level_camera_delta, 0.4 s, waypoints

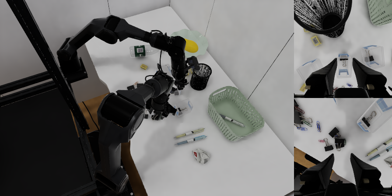R 37 808 448, -5 100 2, 89 5 -44, 47. L 143 814 604, 15 99 -4, 12 -6 -99, 42. Camera 883, -1 84 54, 100 1 0

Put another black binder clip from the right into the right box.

R500500500500500500501 L500489500501500495499
